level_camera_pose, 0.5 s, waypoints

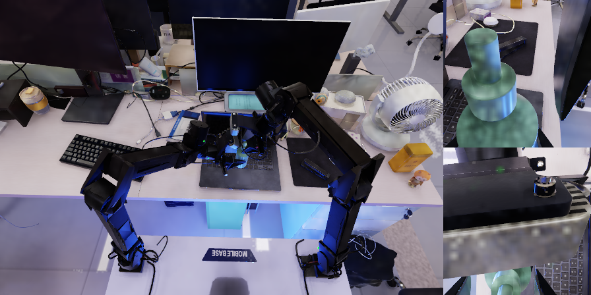R 86 619 476, -50 87 -2, -2 1 100, 45. L 81 681 475, 93 36 11, 13 -3 -99, 43. Camera 850, 2 80 60, 100 -2 0
R521655369450587498498501600045 L520670369593536511513497401043

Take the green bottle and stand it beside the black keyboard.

R525654369449586498500502600054 L520669368593535510511498401000
